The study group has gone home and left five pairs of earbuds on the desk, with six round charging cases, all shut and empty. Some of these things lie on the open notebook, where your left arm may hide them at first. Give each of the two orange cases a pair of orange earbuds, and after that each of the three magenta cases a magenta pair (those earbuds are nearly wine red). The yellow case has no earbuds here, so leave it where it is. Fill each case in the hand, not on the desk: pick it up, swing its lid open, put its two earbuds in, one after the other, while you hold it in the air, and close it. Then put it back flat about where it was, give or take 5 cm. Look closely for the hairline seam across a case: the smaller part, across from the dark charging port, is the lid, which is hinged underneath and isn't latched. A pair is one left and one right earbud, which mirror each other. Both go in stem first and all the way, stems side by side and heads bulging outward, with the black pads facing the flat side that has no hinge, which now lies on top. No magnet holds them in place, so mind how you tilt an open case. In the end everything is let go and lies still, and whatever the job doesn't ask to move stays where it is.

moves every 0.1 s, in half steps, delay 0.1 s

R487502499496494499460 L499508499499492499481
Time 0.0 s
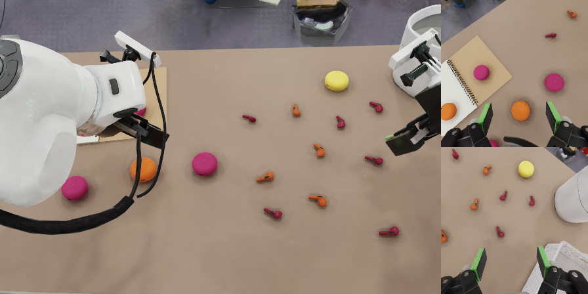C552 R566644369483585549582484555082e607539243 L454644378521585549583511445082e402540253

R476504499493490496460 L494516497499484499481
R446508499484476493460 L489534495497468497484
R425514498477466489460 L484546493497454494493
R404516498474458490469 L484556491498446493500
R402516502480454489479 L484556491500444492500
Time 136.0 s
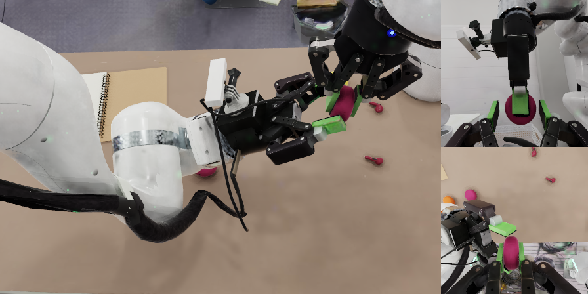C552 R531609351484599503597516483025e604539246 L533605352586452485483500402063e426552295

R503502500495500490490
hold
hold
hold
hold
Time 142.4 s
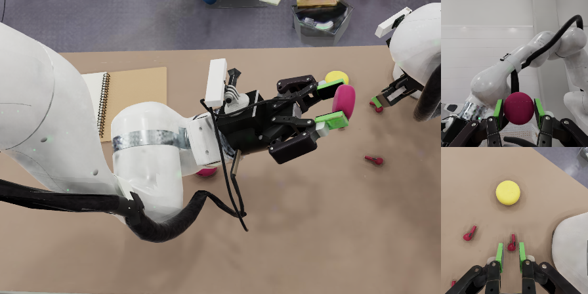C552 R567663405467586539577501564027e596548283 L533605352586452485483500402049e426552295

hold
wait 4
R500514503501496501500
R502530504503490503500
R503540506503494503500
R502536507
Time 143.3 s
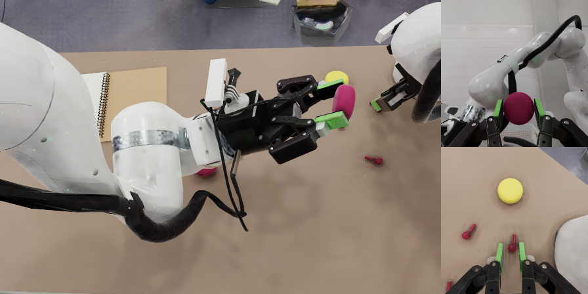C552 R568668405464585538575501567027e596549285 L533605352586452485483500402049e426552295

R496518504
R497508503
R500502503501500499473
R501504501500500500473
R500504500500500500477
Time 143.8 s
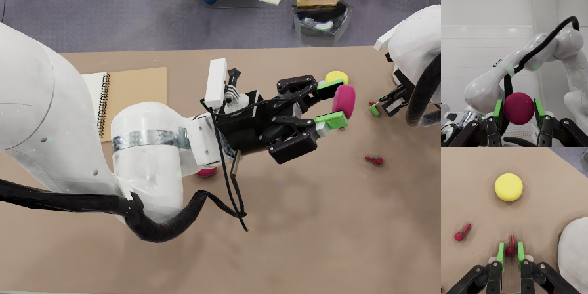C552 R567670406464585539575501567016e595551287 L533605352586452485483500402049e426552295

R500502500500500500484
R500498500499500499484
R500492500499500499484
R500480500496498496490
R500470497494496495490
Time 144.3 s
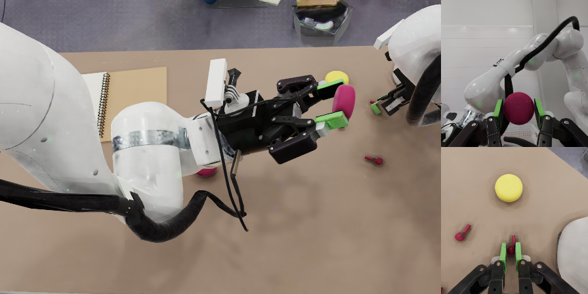C552 R567668406465586538574500567016e596550286 L533605352586452485483500402049e426552295

R495442487484490485490
R495416479477484478490
R489392462471480470490
R487388455472480468490
R478394444475480465490
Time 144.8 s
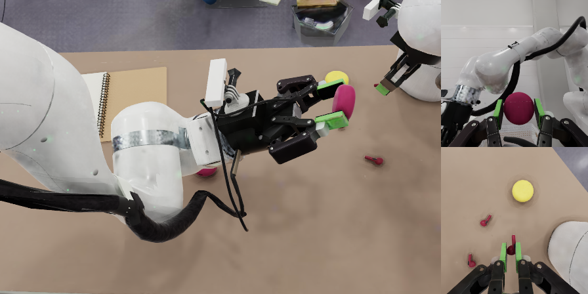C552 R565646399478596516563501578016e597545277 L533605352586452485483500402049e426552295

R475396441476480467490
R472396433479480467490
R468398432481480468490
R461402425485478469490
R459404424486478471490
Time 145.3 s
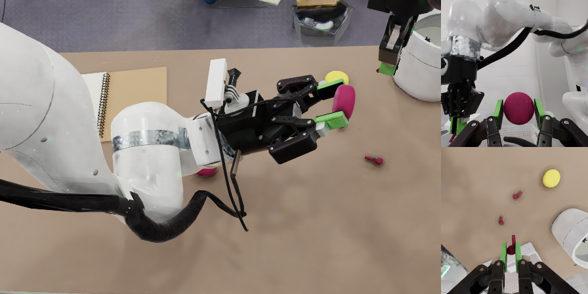C552 R556619381505600497545501589016e595543271 L533605352586452485483500402049e426552295

R456406421491478472490
R449408420491478472490
R439418419494478475490
R434422422495480476490
R434446438497482480490
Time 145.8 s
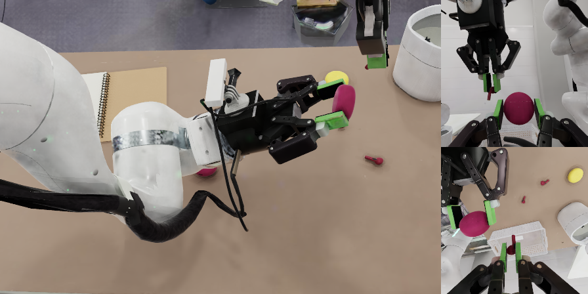C552 R541596359528596493525500597016e590543268 L533605352586452485483500402049e426552295

R439462454498486484490
R458484477498492490490
R471492487500496494490
R489498498
R496500502
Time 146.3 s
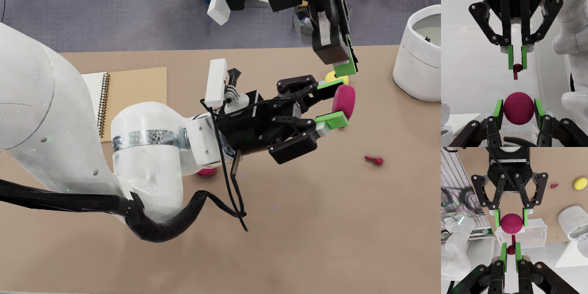C552 R530591351535593494516500599016e584545270 L533605352586452485483500402049e426552295

hold
R502500504
R502500504
hold
hold
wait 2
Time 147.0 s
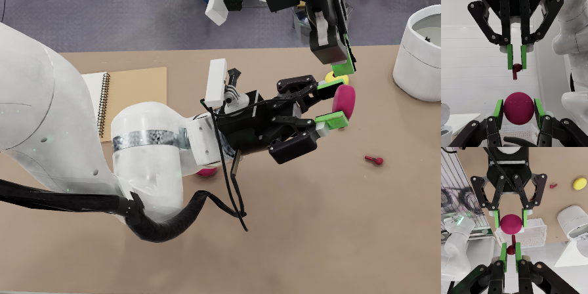C552 R530591352536593494517500599016e585545269 L533605352586452485483500402049e426552295

hold
R484528502503500514490
R468556505505498530490
R479568502504500525490
R500556497500500508490
R501534496
R501518499
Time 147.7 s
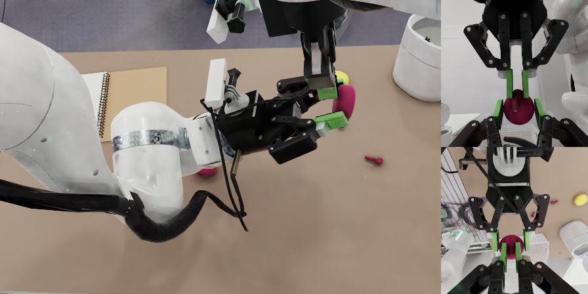C552 R526604352524597496516500599016e589543265 L533605352586452485483500402049e426552295

R507504498
R508500497
R507496498
R507492498
R510490498
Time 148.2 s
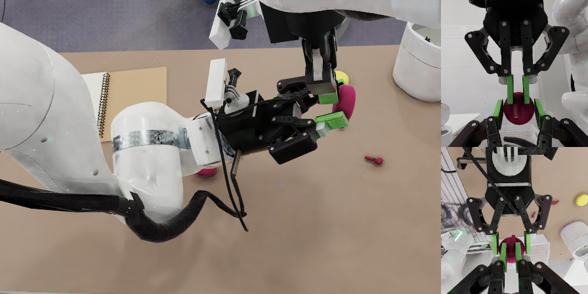C552 R528603352523597496516500599016e590542265 L533605352586452485483500402049e426552295

R511490497
R514492497
R517492497
R514496497
R510502498
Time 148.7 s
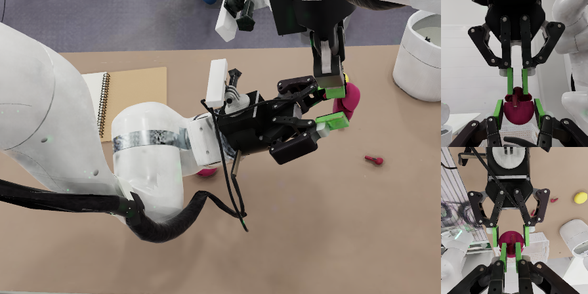C552 R530601352523597496516500599016e591542264 L533606352586452485483500402049e426552295

R507506498
R507504498
R504504498 L499496501
R504502498 L499496501
R504504498 L499496501
R504504498
R507492496498500490490
R511482491497500480490
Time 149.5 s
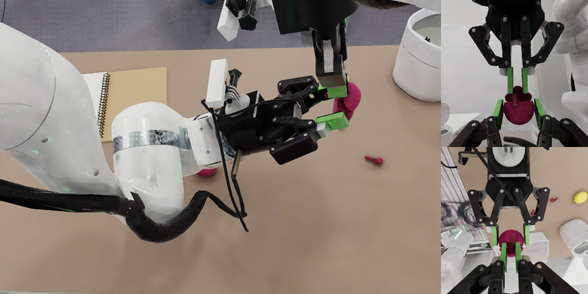C552 R530600352524597497516499599016e591542264 L533606352586452485483500402049e426552295

R517484488497502483490
R515492490
R528494488 L503506497
R531494485 L503504497
R514498491498506487490 L503504497
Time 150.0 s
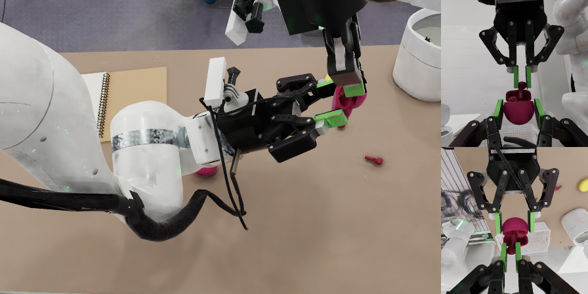C552 R536598348533594494518500598016e587544266 L533605352586451485483500402049e426551295

R507502496498512473490 L503502497
R482498502496516463490 L503502497
R468494505496516466490
R473490505498510482490
R489492503 L503502497
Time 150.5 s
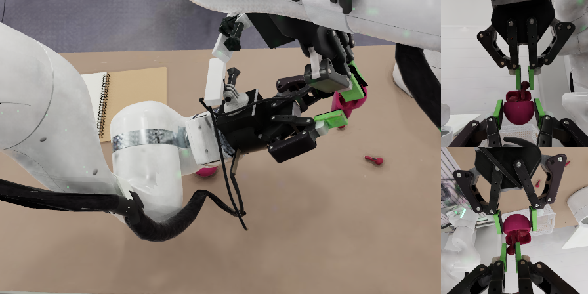C552 R532598348553584487528497596016e579548273 L533605352586451485483500402049e426551295

R504490498 L501502499
R503496497
R497504497
R496502499
R496498499
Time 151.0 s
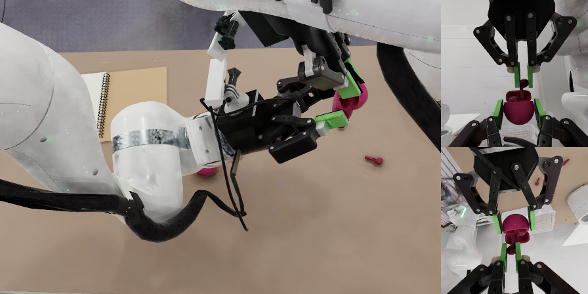C552 R533597348553584487528497596016e577549274 L533605352586452485483500402049e426551295

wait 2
R497504500
R496508502
R496514502
R496516502
R494512503
R490506505
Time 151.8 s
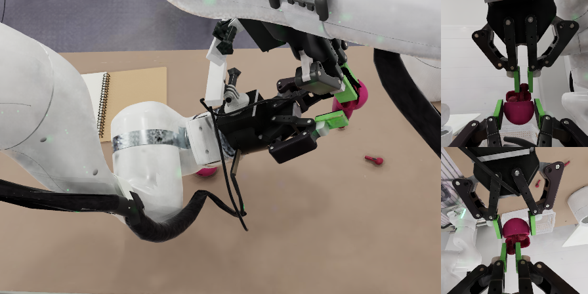C552 R532600349553584488528497596016e577550275 L533605352586452485483500402049e426551295

R492506503
R493508502
R500508500
R503508500
R501506499
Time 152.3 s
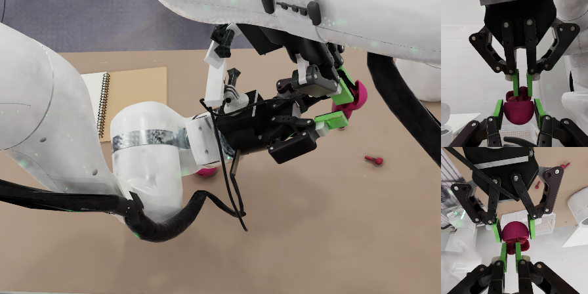C552 R532601349553584488528497596016e577550275 L533606352586452485483500402049e426551295

R499508499
R496504499
hold
hold
hold
R499500499499500501514
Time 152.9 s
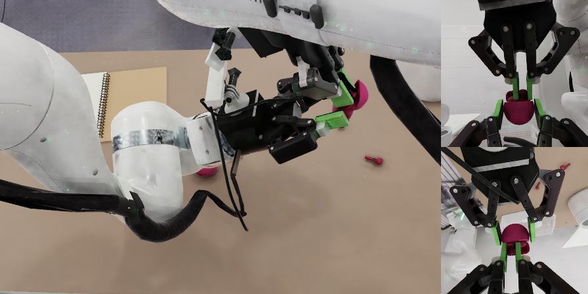C552 R532602349553584488528497596016e577550275 L533605352586452485483500402049e426551295

R499500499499500501506
R500498500500500500506
hold
R501484501502500507500
R503472500505500515500
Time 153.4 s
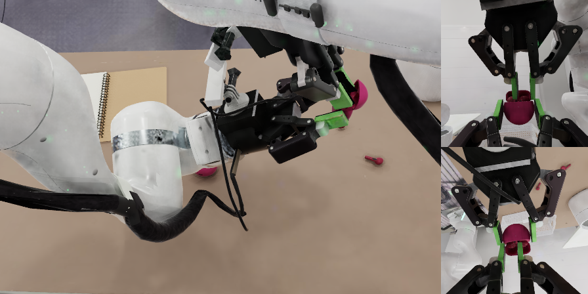C552 R531601349551585488528497596022e580548272 L533605352586452485483500402049e425551294

R524472503507496534482 L501502499500500511490
R546484507507492545482 L500502500504500523490
R558510502510492556486 L499498499507500534490
R556524492510494559495 L496496499507500537490
R539544487512494560500 L497502497507500539490
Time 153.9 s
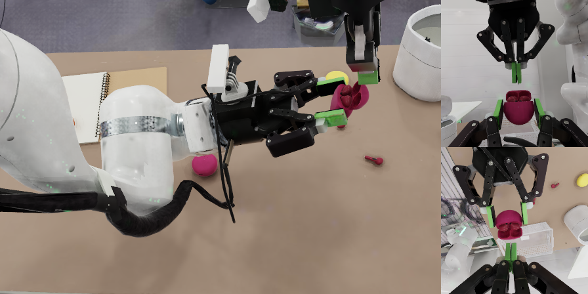C552 R541598350513599496524500597004e599541257 L533606352594471484483500401049e420547287

R529550492512492560500 L498500496507500539490
R504554498513492562500 L499500499507500539490
R490552499513492565496 L499500499506500538490
R482536502512494555514 L499502501504500531490
R483522501511494543500 L497502500504500523490
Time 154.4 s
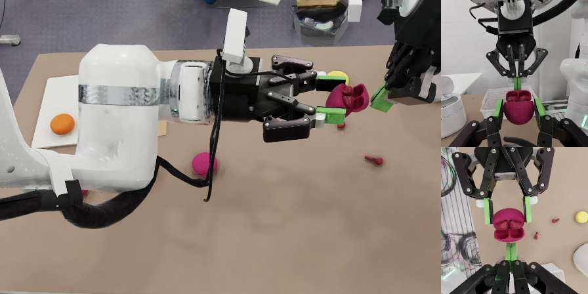C552 R543610350460591506518501598003e619540238 L533605352599503484484499401049e412542277

R486504500506496522500 L500504500502502513490
R496502499502498507491
R499498499500498497486
R500498500501500499490
hold
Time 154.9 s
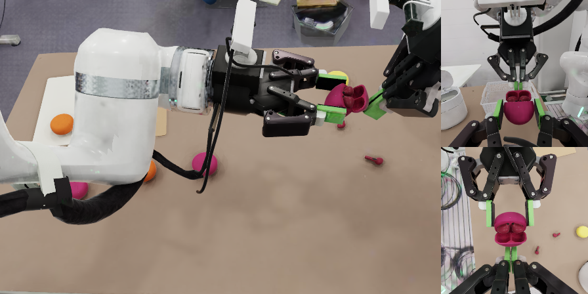C552 R541611350451587508516500599003e624541236 L533606352598509483483499401049e411541275

hold
hold
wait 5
R497494500499500501496
R496490502499500504514
R497486500
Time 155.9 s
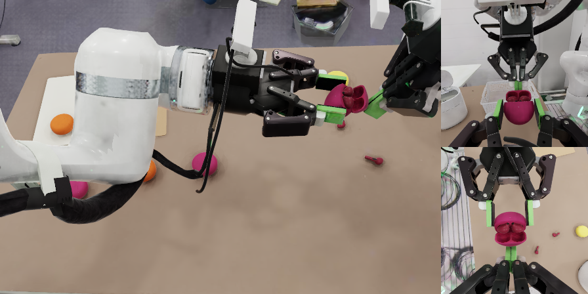C552 R541610350450586509517500599008e624541236 L533606352598509483483499401049e411541275

R500486500
R499482499500498500491
R497480500499500499486
R493480499497500500489
R492482500
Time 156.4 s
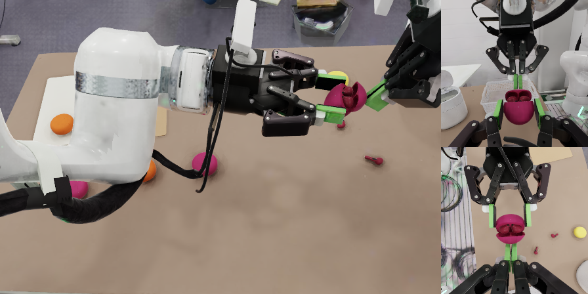C552 R541606350450586508517500599003e624541236 L532606352598509483483499401049e411541275

R487488502
R483490503
R483496503
R486500503
R490502502
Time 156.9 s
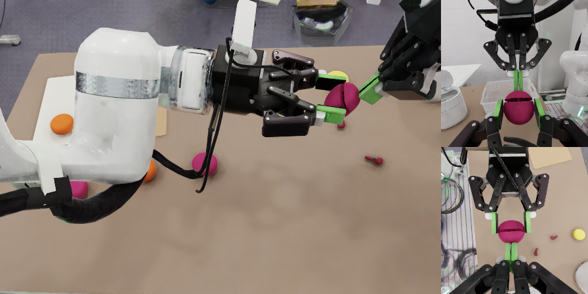C552 R538604350450586508516501599003e623541237 L532606352598509483483499401049e411541275

R492500503
R494498503
R497496503
R506492500
R513488498
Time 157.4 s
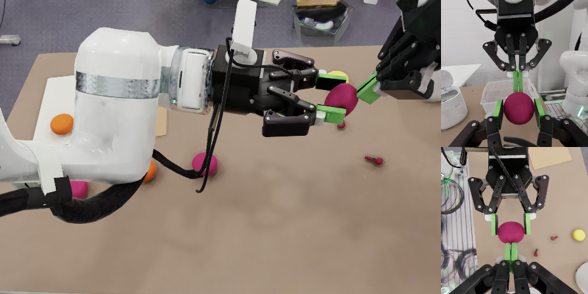C552 R538603351450586508516500599003e623541237 L533606352598509483483499401049e411541275

R511490497
R504494498
hold
hold
hold
R508500500500504500524 L485504510500494503490
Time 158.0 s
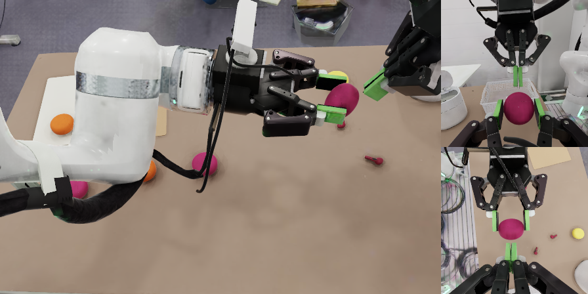C552 R540602350450586508516501599003e624541235 L533606352598509483483499401049e410541274

R520500499500506500524 L471508519502490507490
R543512510501516499521 L435520540503482514490
R556524519500524500512 L408530557502476521490
R545544537501528499500 L391538570499472524490
R528552546500528500500 L392536569498472526490
